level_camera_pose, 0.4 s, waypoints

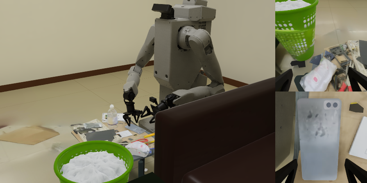R -35 924 1850, 15 98 -15, -71 0 -70, 76. L 55 746 1553, -76 37 -53, -56 1 83, 89. Camera 967, 0 34 94, 100 0 0
R491731713515598485429500430076 L514686638424537447444501583089

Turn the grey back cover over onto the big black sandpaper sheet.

R493739712515598486429500429090 L514687638
